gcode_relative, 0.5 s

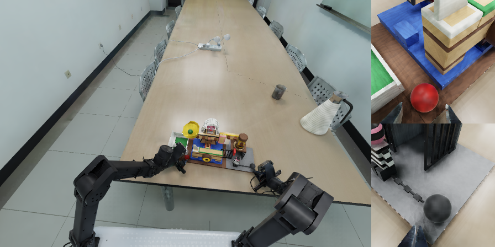R 324 -439 32, 75 43 -50, 51 -86 3, 0. L 395 -66 34, 53 -63 -56, -77 -63 -2, 38. Camera -64 -69 820, 67 0 -74, 2 -100 2

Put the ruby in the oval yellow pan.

T2 G91 G1 X7.6 Y-9.1 Z-8.3 A0.0 B0.0 C0.0 S38.3
